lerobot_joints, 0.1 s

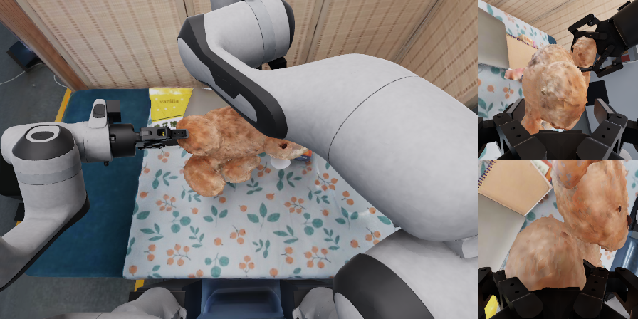R joints 16 11 9 -99 -2 93 52, 496 -33 315, -26 -12 -96, -92 -29 28, 39. L joints 0 -20 14 -151 -71 108 12, 426 137 326, 22 -91 -36, -22 -41 89, 85. Camera 144 -13 896, 36 1 -93, 0 -100 -2
{"right_j1.pos": 15.6, "right_j2.pos": 10.9, "right_j3.pos": 8.8, "right_j4.pos": -98.9, "right_j5.pos": -1.7, "right_j6.pos": 93.1, "right_j7.pos": 52.2, "right_grip.pos": 46, "left_j1.pos": -0.2, "left_j2.pos": -19.5, "left_j3.pos": 13.5, "left_j4.pos": -150.9, "left_j5.pos": -71.1, "left_j6.pos": 107.7, "left_j7.pos": 12.1, "left_grip.pos": 100}

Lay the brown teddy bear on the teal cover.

{"right_j1.pos": 15.6, "right_j2.pos": 10.9, "right_j3.pos": 8.8, "right_j4.pos": -98.9, "right_j5.pos": -1.7, "right_j6.pos": 93.1, "right_j7.pos": 52.2, "right_grip.pos": 0, "left_j1.pos": -1.5, "left_j2.pos": -18.5, "left_j3.pos": 12.3, "left_j4.pos": -151.0, "left_j5.pos": -73.6, "left_j6.pos": 109.3, "left_j7.pos": 13.0, "left_grip.pos": 100}
